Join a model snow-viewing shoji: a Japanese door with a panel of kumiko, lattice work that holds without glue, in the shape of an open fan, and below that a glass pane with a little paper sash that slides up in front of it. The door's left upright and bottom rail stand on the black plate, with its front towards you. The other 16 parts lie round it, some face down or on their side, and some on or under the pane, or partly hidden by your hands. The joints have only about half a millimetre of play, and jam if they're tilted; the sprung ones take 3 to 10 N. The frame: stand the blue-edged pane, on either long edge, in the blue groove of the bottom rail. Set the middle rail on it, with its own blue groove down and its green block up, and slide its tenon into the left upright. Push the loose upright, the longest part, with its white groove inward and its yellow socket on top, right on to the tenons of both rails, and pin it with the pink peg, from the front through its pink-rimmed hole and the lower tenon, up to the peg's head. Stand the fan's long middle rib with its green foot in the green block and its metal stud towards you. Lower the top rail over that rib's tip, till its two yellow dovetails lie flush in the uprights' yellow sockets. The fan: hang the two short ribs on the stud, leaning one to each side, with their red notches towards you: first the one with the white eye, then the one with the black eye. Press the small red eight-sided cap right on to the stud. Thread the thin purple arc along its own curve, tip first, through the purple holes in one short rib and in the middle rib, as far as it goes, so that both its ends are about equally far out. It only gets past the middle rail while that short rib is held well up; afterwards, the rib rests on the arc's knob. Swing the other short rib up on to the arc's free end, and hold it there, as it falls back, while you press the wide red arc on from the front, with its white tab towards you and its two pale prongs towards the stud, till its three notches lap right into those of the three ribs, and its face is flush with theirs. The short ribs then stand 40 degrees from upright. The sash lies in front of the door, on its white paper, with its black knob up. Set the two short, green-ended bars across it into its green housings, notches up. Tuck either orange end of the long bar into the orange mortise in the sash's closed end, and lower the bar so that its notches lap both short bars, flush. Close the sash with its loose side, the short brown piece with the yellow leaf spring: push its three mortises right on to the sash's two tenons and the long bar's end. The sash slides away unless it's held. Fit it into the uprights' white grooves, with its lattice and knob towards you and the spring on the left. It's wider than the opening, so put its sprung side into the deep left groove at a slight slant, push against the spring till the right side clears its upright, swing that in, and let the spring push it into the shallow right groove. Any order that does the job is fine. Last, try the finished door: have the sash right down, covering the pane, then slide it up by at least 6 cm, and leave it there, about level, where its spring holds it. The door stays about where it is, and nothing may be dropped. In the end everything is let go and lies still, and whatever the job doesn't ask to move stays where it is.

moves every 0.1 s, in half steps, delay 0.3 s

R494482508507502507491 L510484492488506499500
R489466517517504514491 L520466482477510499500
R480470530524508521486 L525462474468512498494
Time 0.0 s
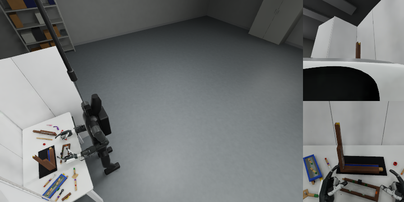C546 R230892475503437423400497499096e314913546 L259885426428450548446497416095e357912469

R474482538528510523490e464504550 L523466472463514497494
R473496540529510525489e463502555 L518474473462516496492e529496396
R475500536529508525493 L513476473461516493494e524492396
R476500532528508523491 L510476475460514492493
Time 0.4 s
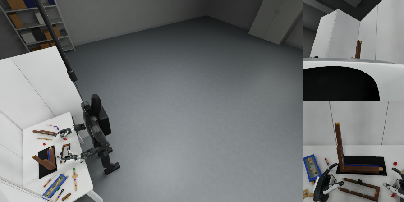C546 R227887480506448415401485502080e311913550 L263881424432459561439485422092e361912459

R472502534528508526493 L507476476460514492500
R471502536528508526491 L504478476461514493494
R471502536529508525493 L501478477460512492500
R471502536528508523491 L498480474461510490494
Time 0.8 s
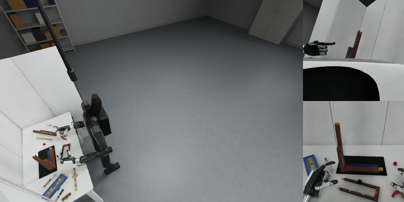C546 R223888485509468406405469502067e305913559 L265877420438478575430471434082e364910442

R471500536526508525494 L498476474461512490500
R471496536528508526500 L493480474461510490494
R471496536529506525500 L492482473459508489500
R471492536528506526500 L493482471461508490494
